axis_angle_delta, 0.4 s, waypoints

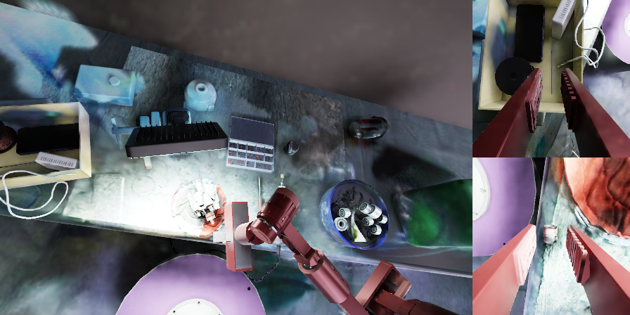R 306 -156 24, 1 5 -100, 98 -21 -1, 28. L 616 390 246, 0 -47 -88, -100 0 0, 17. Base. Head -20 72. Camera 327 -21 744, 28 -30 -91, -26 -94 23

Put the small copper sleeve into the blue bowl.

right position: 0.4 0.0 -1.0; rotation: 0.15 -0.79 -0.60 0.2; gripper: 2.3
left position: 0.0 0.0 0.0; rotation: 0.90 0.35 0.25 0.1; gripper: 1.6
head: 0.1 -0.1
